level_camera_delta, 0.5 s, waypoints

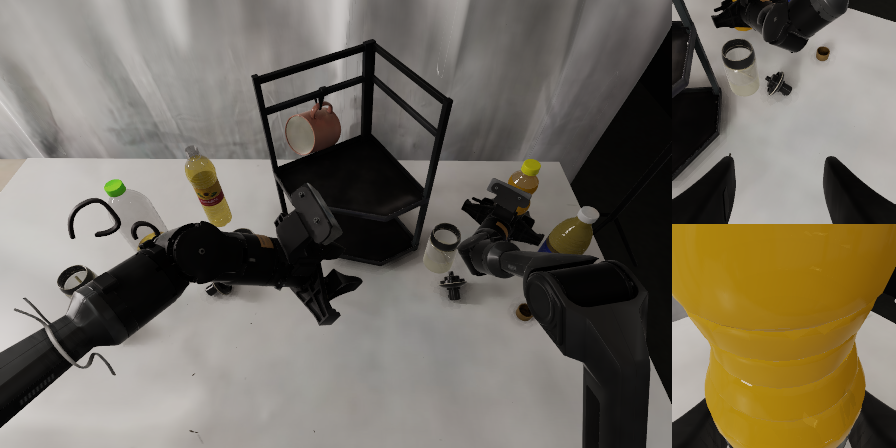R 362 645 539, 57 35 74, 80 0 -61, 61. L -3 451 278, 70 65 31, 40 1 -92, 52. Camera 717, -2 79 62, 100 3 0

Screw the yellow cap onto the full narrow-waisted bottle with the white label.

R490513506498495502459 L500500500500500500501
